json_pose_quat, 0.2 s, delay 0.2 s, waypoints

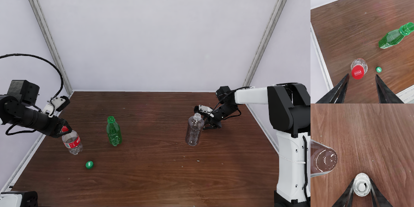R 420 -237 20, 8 56 -82, 99 -17 -2, 31. L 263 359 169, 48 -26 -84, -43 -90 3, 60. Camera -161 4 645, 77 0 -64, 1 -100 0
{"right": {"position": [0.420, -0.237, 0.020], "rotation": [0.200, -0.733, -0.612, -0.221], "gripper": 0.031}, "left": {"position": [0.263, 0.359, 0.169], "rotation": [0.077, 0.938, -0.205, 0.271], "gripper": 0.060}}

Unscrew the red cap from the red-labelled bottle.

{"right": {"rotation": [0.198, -0.730, -0.615, -0.224], "gripper": 0.000}, "left": {"position": [0.275, 0.358, 0.161], "rotation": [0.071, 0.938, -0.188, 0.282], "gripper": 0.056}}
